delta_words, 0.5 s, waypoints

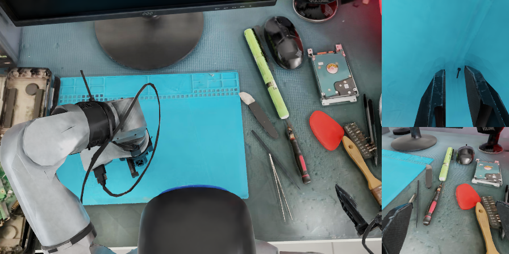R 283 741 174, -43 27 86, 90 3 43, 82. L -100 836 234, 1 100 -4, -34 4 94, 16. Camera 851, 0 94 33, 100 0 0

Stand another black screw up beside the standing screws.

R right 0 L right 1 up 17 away 5 tipaway 1 open 1
